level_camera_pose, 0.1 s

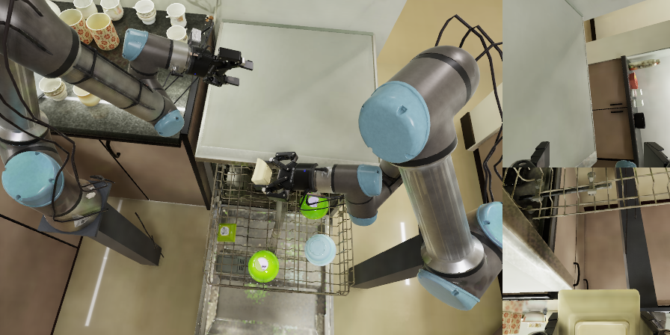R 41 875 371, -87 44 22, -24 1 -97, 70. L -1 751 623, 91 41 5, 42 -90 -14, 88. Camera 940, 2 91 41, 100 -2 0
R510719343413544522476501403070 L500688406591541505542410486088

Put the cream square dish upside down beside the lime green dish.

R505743332426566515481502402031 L482696426570569519572432483046
